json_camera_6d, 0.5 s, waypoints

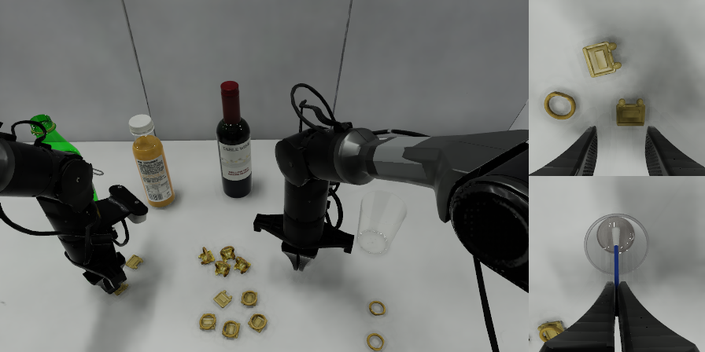R 58 133 608, 1 73 68, 95 20 -24, 1. L -247 157 598, -1 74 68, 74 46 -49, 34. Camera 561, 0 -72 -69
{"right": {"position": [0.058, 0.133, 0.608], "rotation": [0.308, -0.649, 0.695, 0.951, 0.200, -0.235], "gripper": 0.001}, "left": {"position": [-0.247, 0.157, 0.598], "rotation": [0.672, -0.499, 0.548, 0.741, 0.459, -0.490], "gripper": 0.034}}

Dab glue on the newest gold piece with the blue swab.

{"right": {"position": [0.056, 0.111, 0.586], "rotation": [0.307, -0.647, 0.698, 0.951, 0.196, -0.237], "gripper": 0.000}, "left": {"position": [-0.247, 0.157, 0.598], "rotation": [0.672, -0.498, 0.548, 0.741, 0.459, -0.490], "gripper": 0.034}}
